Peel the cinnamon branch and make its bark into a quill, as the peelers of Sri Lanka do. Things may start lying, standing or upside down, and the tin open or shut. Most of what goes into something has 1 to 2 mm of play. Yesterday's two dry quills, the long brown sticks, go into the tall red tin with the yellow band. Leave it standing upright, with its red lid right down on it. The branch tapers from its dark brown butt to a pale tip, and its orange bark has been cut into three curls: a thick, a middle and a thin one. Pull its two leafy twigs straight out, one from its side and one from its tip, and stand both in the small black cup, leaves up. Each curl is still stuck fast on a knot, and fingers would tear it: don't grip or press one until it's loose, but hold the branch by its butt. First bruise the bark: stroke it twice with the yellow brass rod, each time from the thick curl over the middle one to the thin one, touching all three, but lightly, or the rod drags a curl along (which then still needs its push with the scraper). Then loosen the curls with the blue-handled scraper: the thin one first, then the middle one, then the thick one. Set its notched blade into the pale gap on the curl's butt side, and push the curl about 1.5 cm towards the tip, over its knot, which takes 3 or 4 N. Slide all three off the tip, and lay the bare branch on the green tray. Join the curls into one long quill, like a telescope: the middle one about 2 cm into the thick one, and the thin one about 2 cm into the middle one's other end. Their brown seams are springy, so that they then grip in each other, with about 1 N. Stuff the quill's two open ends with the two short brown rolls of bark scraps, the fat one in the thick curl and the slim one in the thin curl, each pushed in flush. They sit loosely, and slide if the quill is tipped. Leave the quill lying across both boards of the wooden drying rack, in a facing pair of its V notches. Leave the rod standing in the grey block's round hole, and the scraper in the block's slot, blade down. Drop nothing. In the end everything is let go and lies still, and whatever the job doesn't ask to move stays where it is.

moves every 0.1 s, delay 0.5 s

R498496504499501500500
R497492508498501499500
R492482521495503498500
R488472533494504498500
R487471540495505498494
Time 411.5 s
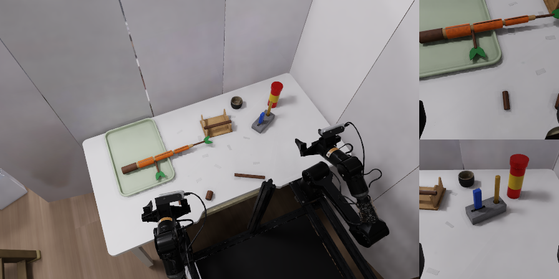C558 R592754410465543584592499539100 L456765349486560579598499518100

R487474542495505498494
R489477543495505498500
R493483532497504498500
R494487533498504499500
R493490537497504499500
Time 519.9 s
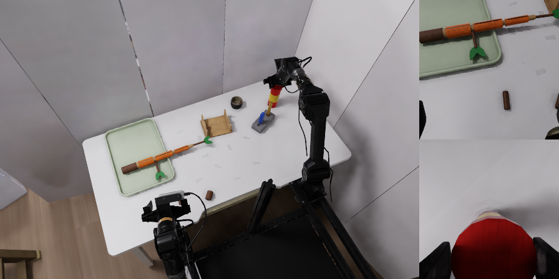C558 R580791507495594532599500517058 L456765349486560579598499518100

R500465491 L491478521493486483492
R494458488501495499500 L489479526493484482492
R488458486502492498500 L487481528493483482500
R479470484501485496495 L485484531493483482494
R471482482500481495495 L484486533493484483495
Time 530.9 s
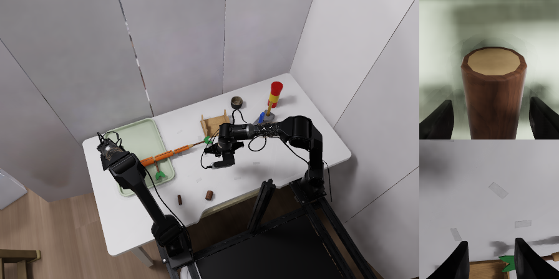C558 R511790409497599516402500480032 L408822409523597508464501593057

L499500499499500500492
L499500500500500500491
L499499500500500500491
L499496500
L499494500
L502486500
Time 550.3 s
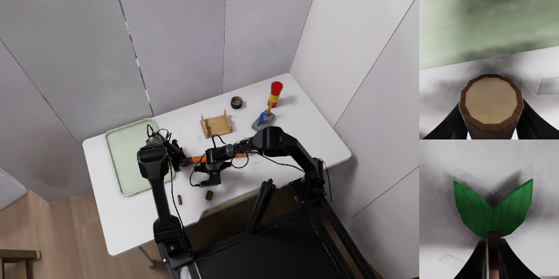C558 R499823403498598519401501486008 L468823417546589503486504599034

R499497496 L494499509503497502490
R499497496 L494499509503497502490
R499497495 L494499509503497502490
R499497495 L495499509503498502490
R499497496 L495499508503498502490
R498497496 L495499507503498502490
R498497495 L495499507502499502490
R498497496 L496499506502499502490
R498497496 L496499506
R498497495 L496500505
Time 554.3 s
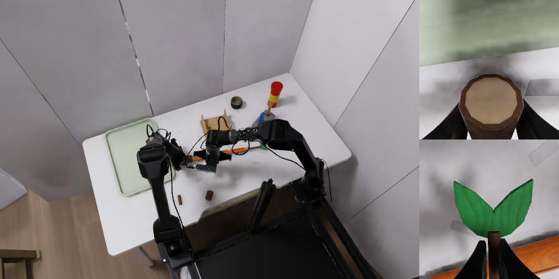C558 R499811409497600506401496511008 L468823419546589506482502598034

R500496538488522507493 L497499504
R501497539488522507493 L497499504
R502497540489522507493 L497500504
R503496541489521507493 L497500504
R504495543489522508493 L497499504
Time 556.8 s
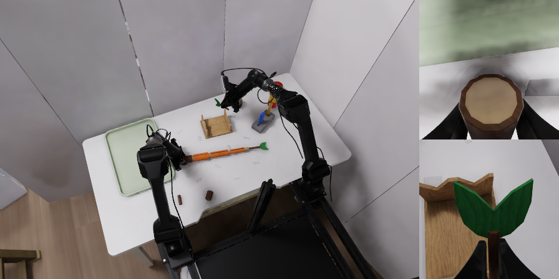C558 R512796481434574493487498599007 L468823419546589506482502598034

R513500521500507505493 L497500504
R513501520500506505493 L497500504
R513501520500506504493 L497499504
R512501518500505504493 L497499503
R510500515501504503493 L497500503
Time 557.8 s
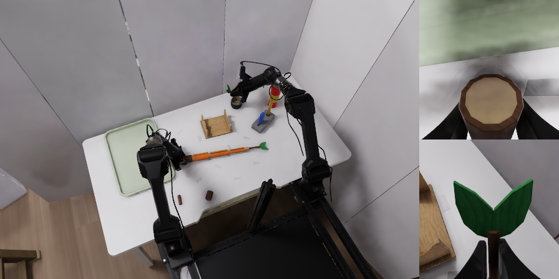C558 R524797500423563509513501599007 L468823419545589506482502598034

R505500508 L498500503
R504501505 L498500502
R503502504 L498500502
R503502504 L498500501
R503502504 L498500501
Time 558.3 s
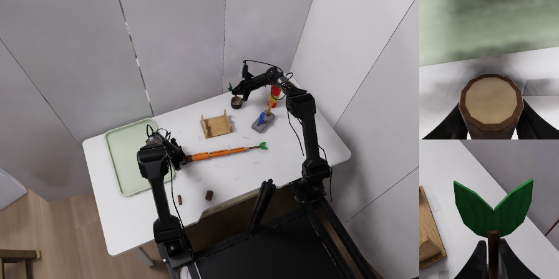C558 R526796502422561512516501599007 L468823420545589507482502598034

R504502504 L498500501
R503502504
R503501504 L498500501
R503502504
R504502504
R504502504
R504502504
R504502504
R504502504
R503501503
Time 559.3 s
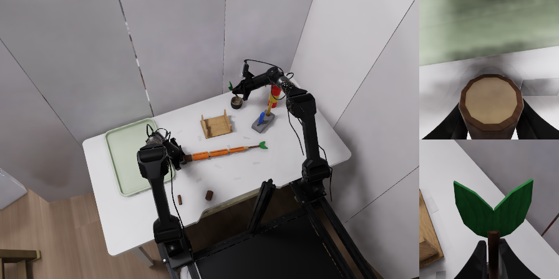C558 R526796503422561513517501599007 L467823420545589507481501598034

R501500502
R500499501
R499498501
hold
hold
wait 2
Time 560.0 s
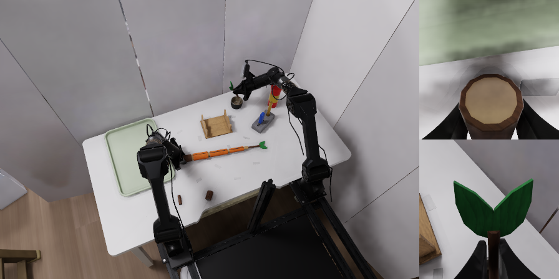C558 R527797504422561514518501598007 L467823420545589508481501598034

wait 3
R500502500
R500504500
R499509500
R499513500
R499518500
R499521500
R500517499
R500517498
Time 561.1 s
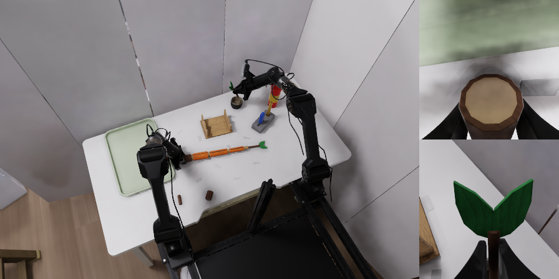C558 R527797504422560514518501598007 L467823420545589508481501598034

R499515499
R499515499
R499512498
R499510498
R499510498
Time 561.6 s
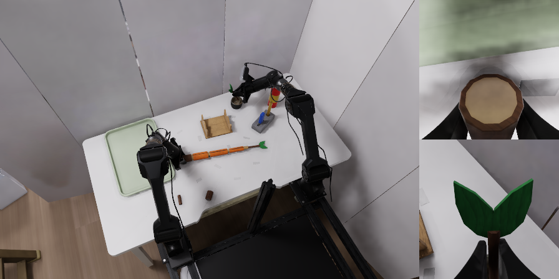C558 R527803505421560514518500598007 L467823420545589508481501598034

R499512498
R499512497
R499510497
R499509497
R499507497
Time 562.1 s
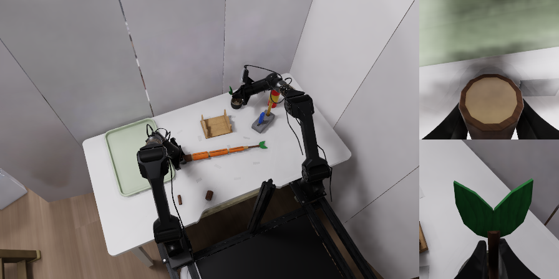C558 R527807505421560514518500598007 L467823420545589508481501598034

R499505497
R499504497499499500517
R499504497499499500517
R499503497499499500513
R499501497
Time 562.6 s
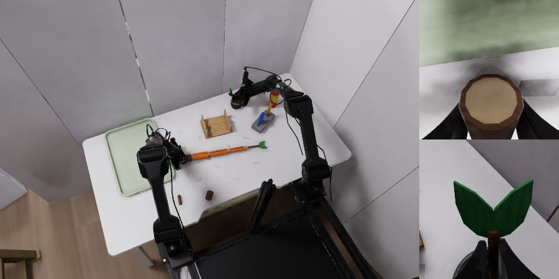C558 R527810505421560514518500598007 L467823420545589508481501598034

R499500498
R499500498
R499500498
R499500497
R499500497
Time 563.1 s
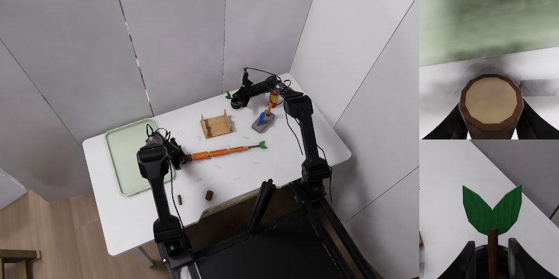C558 R527811505421560514518501598023 L467823420545589508481501598034

R499500497
R499500498
R499501497
R499500498
R499500498
R499500498
R499500498
R499501498
R499500498
R499500498
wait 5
R503497498
R508494497
R516488495499501499500
R523482494498502499500
R523479491493504499500
R520480488489506498500
R512485483483509497500
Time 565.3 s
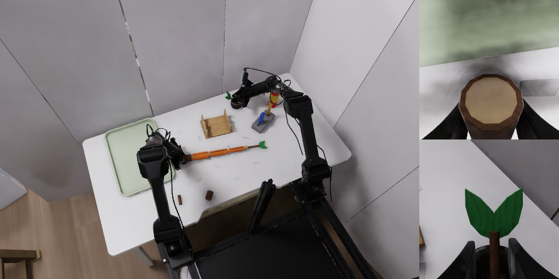C558 R527811504421560513517501598023 L467823420545589508481501598034

R505489480480510496500
R501491478478511495500
R499492477478512494500
R497493476478512494500
R498493476479513494500
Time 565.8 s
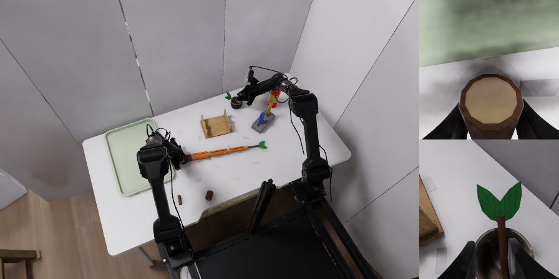C558 R533804501422561512521509597023 L467823420545589508481501598034

R500493477479514493505
R501493477480514493505
R502493478480515492500
R502493478481515492500
R503493478482516492500
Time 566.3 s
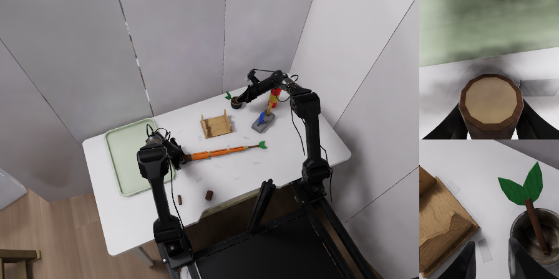C558 R533800493427568505538534586023 L467823420545589508481501598034

R504493478482516492500
R505494479483517491500
R505494480483517491500
R506494480484518490500
R507494480485519490500
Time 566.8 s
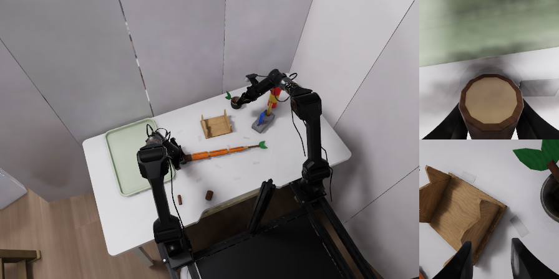C558 R532797485433574500555550566027 L467823420545589508481501598034

R508494481486519490500
R508494481486519490500
R509496482487520490500
R509497482487520490500
R509502483488521490500
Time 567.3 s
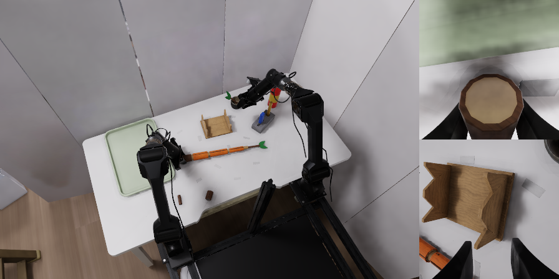C558 R533793476441581496575557535027 L467823420545589508481501598034

R509505484489521490500
R510510484490521490500
R510513486491522491500
R509515488492522491500
R509515489492523491500
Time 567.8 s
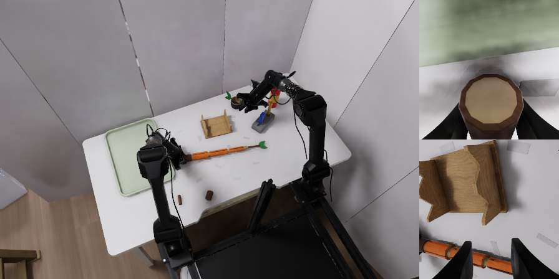C558 R536791469450586494586550502027 L467823420545589508481501598034

R510514488493523490500
R510514488494523490500
R511514487495523491500
R511514487495523491500
R511513487495524491500
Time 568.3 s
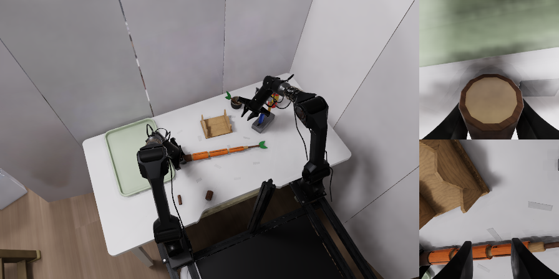C558 R538795462458590492588539473027 L467823420545589508481501598034

R511513488496524491500
R512513488497524491500
R513513487497524491500
R513513487497524492500
R513512486498524492500
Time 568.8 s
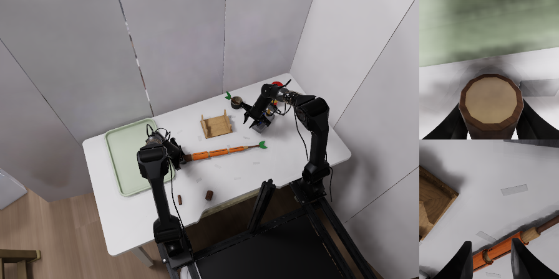C558 R542801454468594492577521440027 L467823420545589508481501598034

R512511487499523493500
R511509489500520493500
R510508492500517494500
R507505497501510496500
R506504498502508497500
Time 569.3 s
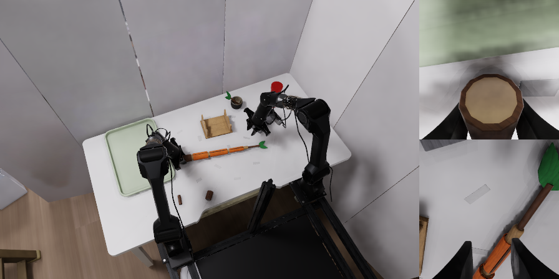C558 R546806448476597493558508419027 L467823420545589508481501598034

R505503497502507498500
R506504496501509497500
R506504496501509497500
R506504497501508497500
R505504497502507498500
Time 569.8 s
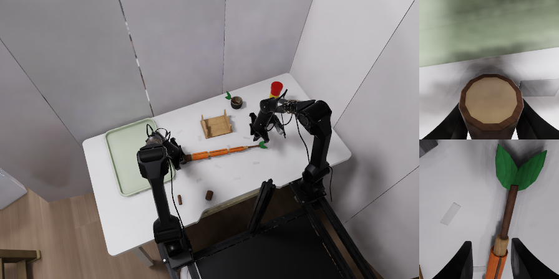C558 R549809442484599494534500406027 L467823420544589508481501598034

R504503499502504498500
R503501501502502499500
R502500502
R502500502
R502500502
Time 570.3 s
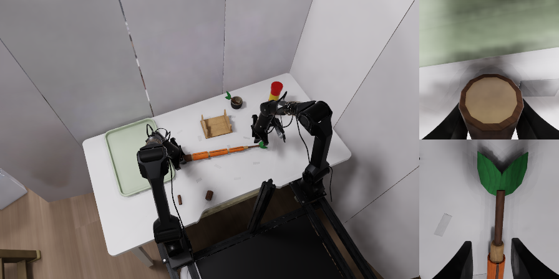C558 R551811440486599495523499403027 L467823420544589508481501598034

R502501502
R502501502
R502501502
R501500502
hold
R501500501
R501500502
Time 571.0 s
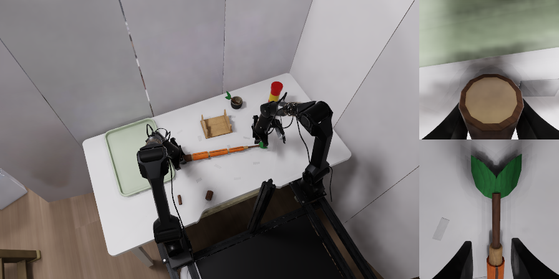C558 R552811440487599496520499402027 L467823420544589508481501598034

R501500502
R501500502
R501500502
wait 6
R501505498
R503509497
R503516496
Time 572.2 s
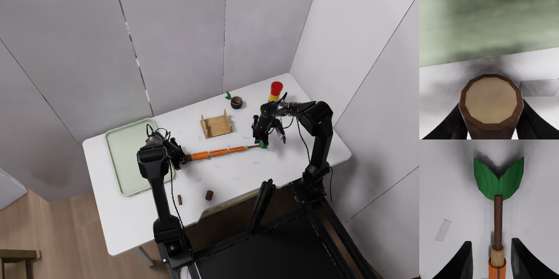C558 R552811440487599497520500402027 L467823420544589508481501598034

R503520495
R502520495
R500519496499500500495
R498516498499501500495
R498514498
R498513498
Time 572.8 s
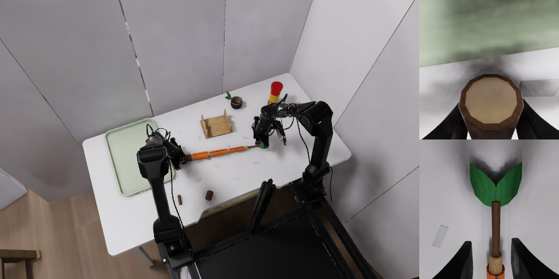C558 R553813439487599498520501402027 L467823420544589508481501598034

R499512497
R498512497
R498512497
R498509497
R499507497
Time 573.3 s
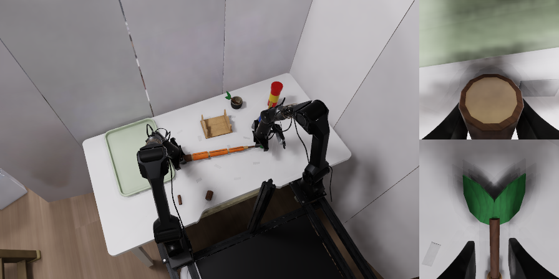C558 R553819439488599499520501402023 L467823420544589508481501598034

R500505497
R500504497
R500504497
R500504497
R500504497
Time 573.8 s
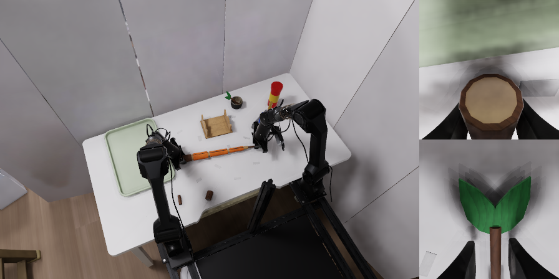C558 R553822439488599499519502402023 L467823420544589508481501598034

R500503498
R500503498
hold
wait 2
R500501500499500500483
R500501500500500500483
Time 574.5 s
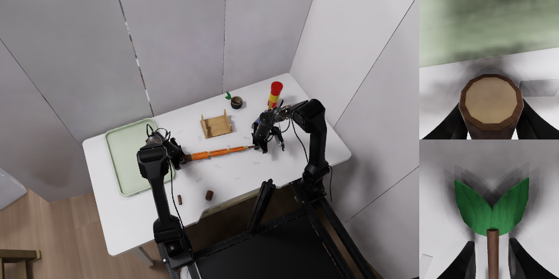C558 R553823438488599498520501402023 L467823420544589508481501598034

R500500500500500500493
hold
hold
hold
R501500501
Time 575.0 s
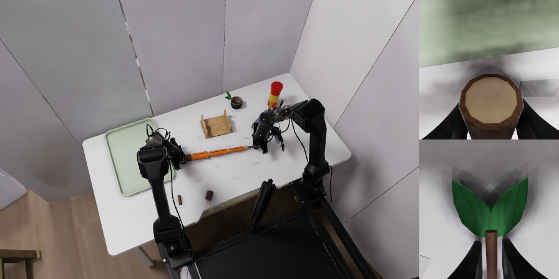C558 R553823438488599498520501402011 L467823420544589508481501598034

R503500501 L499500500
R506499502
R508499502 L498500499
R511500502 L497500499
R514499503 L496500499
R517499503 L495500499
R520499504 L495500499
R521500504 L494500499
R523500505 L492500499
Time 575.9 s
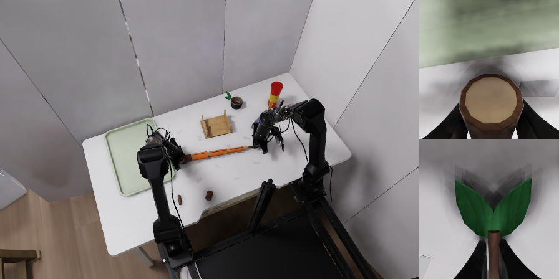C558 R553824438487599498520501402008 L467823420544589508481501598034

R525501505 L490500499
R526501505 L489500499
R525501505 L487499499
R524502504 L485500498
R524502504500502497500 L484500498
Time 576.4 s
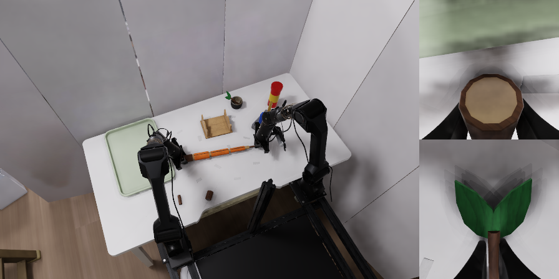C558 R554823438486599498521501402008 L468823421545589507481502598034

R523502504499502497500 L484500498
R522502504499502497500 L484500498
R521502504500502497500 L484500499
R521503503499502497500 L485500499
R521502503499502497500 L485500499
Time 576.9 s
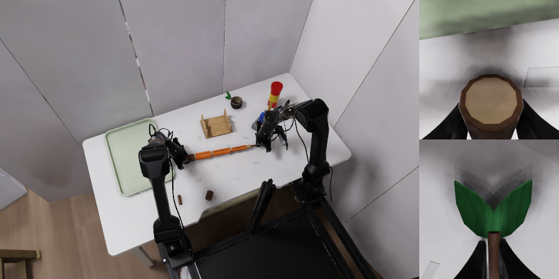C558 R556822440484599499521502402008 L471823421546588507480502598034

R520502503499502497500 L485500499
R520502502499502497500 L484500499
R519502502499502497500 L484500499
R519502502499502497500 L484500499
R519502502499502497500 L483500499
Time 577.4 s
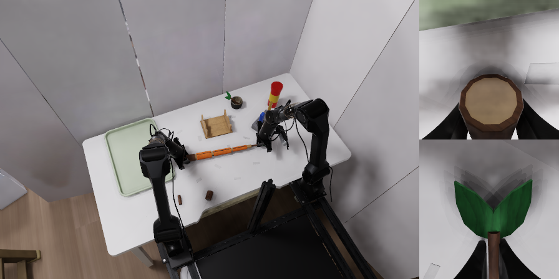C558 R557822440484599499521502402008 L472823421546588507480503598034

R519502502499502497500 L483500499
R519502502499502497500 L484500499
R519502502499502497500 L483500499
R519502502499502497500 L483500499
R519502502499502497500 L483500499
R520502502499502497500 L483500499
R522502503499502497500 L483500499
R520502502 L485500499
R512500502 L495500499
R510499502
R509498502 L502500499
R509498502 L502500499
R507498501 L502500499
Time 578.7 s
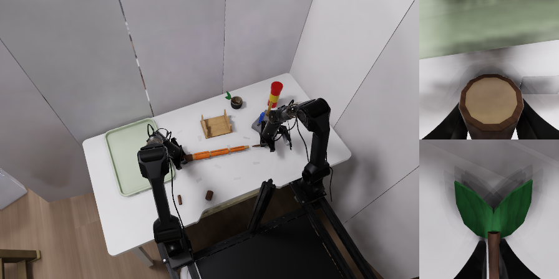C558 R562823440486599498518500402008 L467823421545589508480502598034

R506498501 L502500499
R505498501
R504498501
R503497501
R503497501
